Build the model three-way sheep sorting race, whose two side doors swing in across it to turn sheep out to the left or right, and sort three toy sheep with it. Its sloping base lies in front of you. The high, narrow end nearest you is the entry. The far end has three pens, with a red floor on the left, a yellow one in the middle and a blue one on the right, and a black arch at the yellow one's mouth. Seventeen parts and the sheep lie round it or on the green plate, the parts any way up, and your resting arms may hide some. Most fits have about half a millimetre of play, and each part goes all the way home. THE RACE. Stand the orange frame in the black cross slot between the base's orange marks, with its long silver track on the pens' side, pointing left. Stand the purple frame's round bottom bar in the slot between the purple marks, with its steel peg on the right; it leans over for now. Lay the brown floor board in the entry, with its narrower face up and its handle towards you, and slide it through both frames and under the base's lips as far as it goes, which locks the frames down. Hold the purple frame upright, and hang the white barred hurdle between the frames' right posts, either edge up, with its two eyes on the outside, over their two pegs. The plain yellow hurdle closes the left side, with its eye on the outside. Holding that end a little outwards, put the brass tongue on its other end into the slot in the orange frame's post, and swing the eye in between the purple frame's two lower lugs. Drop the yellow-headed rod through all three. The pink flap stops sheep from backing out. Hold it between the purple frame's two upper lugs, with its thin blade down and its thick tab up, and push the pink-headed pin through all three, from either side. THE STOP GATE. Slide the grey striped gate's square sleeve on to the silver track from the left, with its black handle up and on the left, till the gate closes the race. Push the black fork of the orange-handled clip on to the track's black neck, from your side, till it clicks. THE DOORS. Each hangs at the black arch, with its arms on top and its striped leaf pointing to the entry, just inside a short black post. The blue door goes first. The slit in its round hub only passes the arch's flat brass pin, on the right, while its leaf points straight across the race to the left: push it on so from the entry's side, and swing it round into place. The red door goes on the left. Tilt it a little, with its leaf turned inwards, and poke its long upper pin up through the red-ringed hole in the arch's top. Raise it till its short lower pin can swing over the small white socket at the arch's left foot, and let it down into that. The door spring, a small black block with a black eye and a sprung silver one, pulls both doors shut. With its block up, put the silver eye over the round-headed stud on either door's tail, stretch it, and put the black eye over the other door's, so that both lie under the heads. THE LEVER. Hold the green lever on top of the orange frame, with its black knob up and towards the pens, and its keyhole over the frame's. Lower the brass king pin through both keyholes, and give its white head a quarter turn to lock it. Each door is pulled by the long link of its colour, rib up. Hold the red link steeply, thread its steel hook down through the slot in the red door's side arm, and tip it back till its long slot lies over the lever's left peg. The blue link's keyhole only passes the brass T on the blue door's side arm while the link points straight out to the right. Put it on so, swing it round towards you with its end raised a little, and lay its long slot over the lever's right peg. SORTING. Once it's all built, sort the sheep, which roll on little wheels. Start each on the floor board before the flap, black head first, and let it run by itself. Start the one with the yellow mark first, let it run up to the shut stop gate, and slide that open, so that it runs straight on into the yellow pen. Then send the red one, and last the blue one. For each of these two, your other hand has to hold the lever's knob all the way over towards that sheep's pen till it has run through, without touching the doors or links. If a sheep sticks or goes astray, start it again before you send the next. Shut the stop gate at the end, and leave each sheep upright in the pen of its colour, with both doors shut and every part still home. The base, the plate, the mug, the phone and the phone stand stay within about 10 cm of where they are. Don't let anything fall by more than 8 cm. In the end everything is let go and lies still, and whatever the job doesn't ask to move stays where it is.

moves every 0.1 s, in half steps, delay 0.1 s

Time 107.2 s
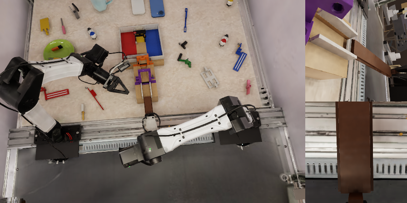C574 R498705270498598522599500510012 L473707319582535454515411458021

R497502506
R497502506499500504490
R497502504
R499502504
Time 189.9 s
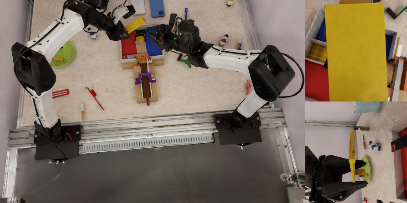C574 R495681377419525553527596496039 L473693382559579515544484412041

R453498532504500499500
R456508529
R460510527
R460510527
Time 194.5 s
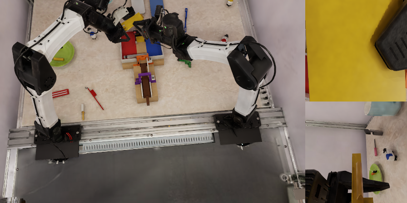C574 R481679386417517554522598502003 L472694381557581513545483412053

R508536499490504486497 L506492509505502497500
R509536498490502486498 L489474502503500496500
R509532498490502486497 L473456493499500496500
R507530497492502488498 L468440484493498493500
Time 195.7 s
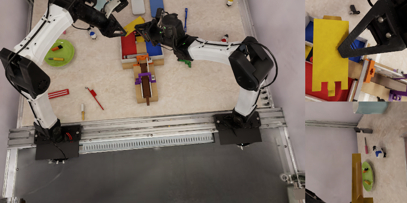C574 R482681384418523552527596499003 L472676373569572506545463419040

R499398404543452530498 L521368410457500456500
R502408401546452529498 L517364408457500456500
R509418398546454527498 L513364407459504458500
R515416395548456527497 L510368404461506460500
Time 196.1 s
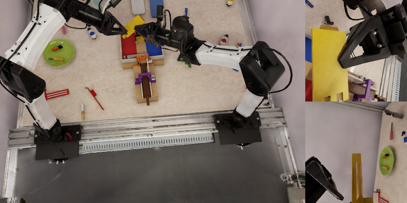C574 R483668371407504536512597521003 L475660363582558496539440430040

R521420396546458527498 L505374405462508463500
R523426398546460525497 L501380407464510465500
R520442414539468519497 L498400420469510472500
R523454419536472517497 L497426440478508478500
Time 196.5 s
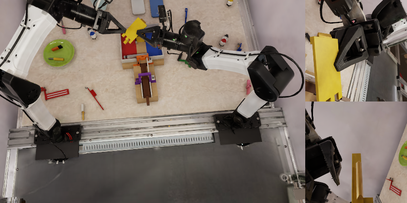C574 R487657359403489520497592538003 L476647354588545487529426440040

R524466425532474514497 L495450458486506485500
R524474427528476511497 L496466469492506488500
R520478435526478511497 L495474475494506491500
R519482442523482510497 L495474475496506491500
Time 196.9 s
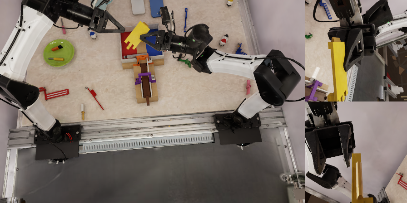C574 R489653352402483510489588547003 L477643352590541485526422443040

R515488450521484508498 L494476477498504491500
R512494455517486507497 L495478481497504493500
R511496461515486505497 L495482485
R511498463513488505497 L497494493
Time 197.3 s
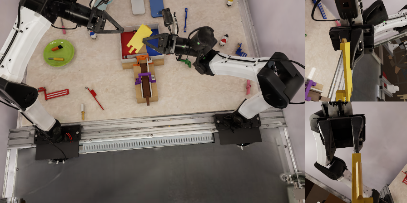C574 R492650347402479504484584553003 L476640349591538482522421443040

R511498463513488505497 L500504500
R510498465513488505498 L501506504
R507500471511490504498 L501506506
R506504477508492501498 L501506506
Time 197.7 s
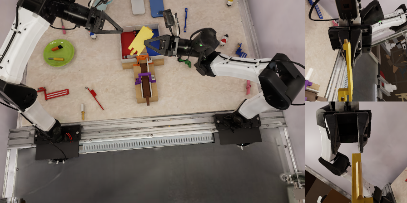C574 R493649344403477500481581555003 L476639348591537481521420444040

R504508480506494501498 L501506506
R503508482504494501498 L501506504
R503510484504494501498 L501506504
R501510484504494499498 L501506504
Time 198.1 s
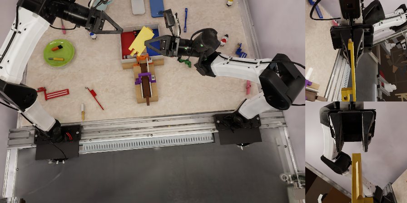C574 R493649343403476499479580556003 L476639348591537481521420444040

R501510486 L501506504
R500506490 L501506504
R501502494 L501506504
L501506504
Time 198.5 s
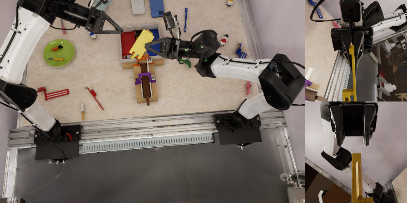C574 R493650342403476496478579557003 L476639348591537481521420444040

L501506504
L501504504
L501504504
L501504504
hold
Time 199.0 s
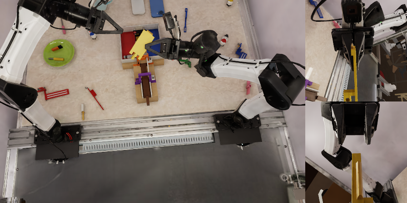C574 R493650341403476496478579557003 L476640348591537481521420444040

hold
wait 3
L523506498504498499500
L544514494504496499500
L542514493
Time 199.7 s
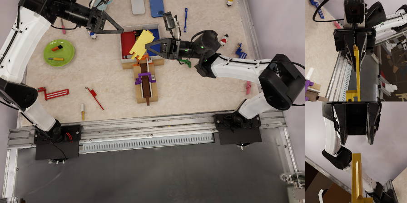C574 R494650341403476496478579557003 L477641349591538482522420444040

L543504488505496497500
L534486490507494493500
L526482491507494493500
L525484488505496495500
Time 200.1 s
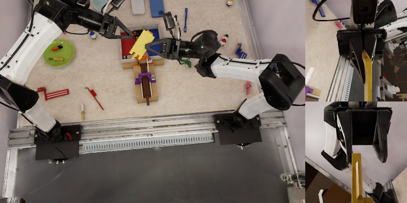C574 R494650341403476496478579557003 L484647348590539481523420444040

L525482486505498495500
L519484487503498494500
L517490487
L514490488
